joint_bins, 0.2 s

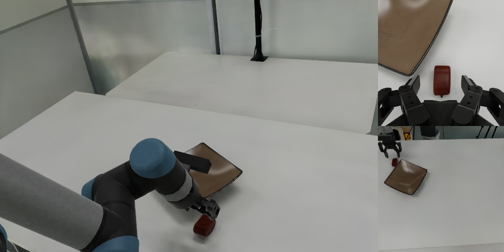R joints -223 -77 131 -160 -72 -45, 503 -179 83, 41 4 -91, 8 -100 0, 66. Camera 54 -594 722, 63 56 -53, 59 -80 -15

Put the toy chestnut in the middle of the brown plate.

126 128 132 123 130 127 197
